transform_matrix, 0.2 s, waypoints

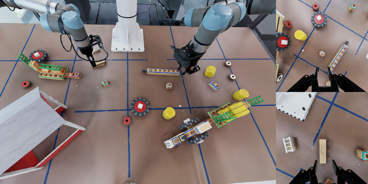R 271 -244 55, 0 0 -100, 91 42 0, 56. L 433 305 172, 0 0 -100, -87 -49 0, 37. Camera 803 5 700, -42 7 -90, 6 100 5
right matrix: -0.425 0.905 -0.002 0.271 0.905 0.425 0.001 -0.244 0.002 -0.001 -1.000 0.055; gripper: 0.056
left matrix: 0.490 -0.872 -0.002 0.433 -0.872 -0.490 0.000 0.305 -0.001 0.002 -1.000 0.172; gripper: 0.037

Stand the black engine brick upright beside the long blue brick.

right matrix: -0.425 0.905 0.002 0.271 0.905 0.425 0.007 -0.244 0.006 0.005 -1.000 0.020; gripper: 0.049
left matrix: 0.489 -0.872 -0.003 0.433 -0.872 -0.489 0.002 0.305 -0.003 0.002 -1.000 0.171
